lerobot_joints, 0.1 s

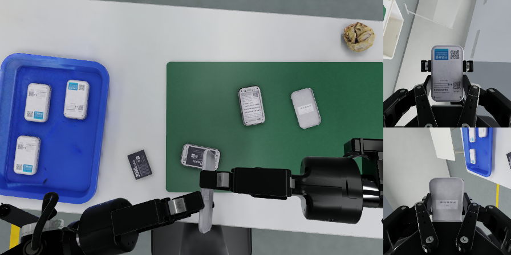R joints 57 -46 2 104 -21 29 8, 240 5 354, -3 96 -28, -24 -28 -93, 59. L joints -3 37 -31 -110 -131 26 28, 213 16 358, 36 -91 18, 24 28 93, 59. Camera 307 31 695, 1 1 -100, 4 -100 -1
{"right_j1.pos": 56.8, "right_j2.pos": -45.7, "right_j3.pos": 2.5, "right_j4.pos": 104.3, "right_j5.pos": -21.3, "right_j6.pos": 28.8, "right_j7.pos": 7.5, "right_grip.pos": 68, "left_j1.pos": -3.5, "left_j2.pos": 36.8, "left_j3.pos": -31.2, "left_j4.pos": -110.1, "left_j5.pos": -130.8, "left_j6.pos": 25.6, "left_j7.pos": 27.8, "left_grip.pos": 68}

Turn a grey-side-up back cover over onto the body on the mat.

{"right_j1.pos": 56.8, "right_j2.pos": -45.7, "right_j3.pos": 2.5, "right_j4.pos": 104.3, "right_j5.pos": -21.3, "right_j6.pos": 28.8, "right_j7.pos": 7.5, "right_grip.pos": 63, "left_j1.pos": -3.5, "left_j2.pos": 36.8, "left_j3.pos": -31.1, "left_j4.pos": -110.1, "left_j5.pos": -130.7, "left_j6.pos": 25.6, "left_j7.pos": 27.9, "left_grip.pos": 60}
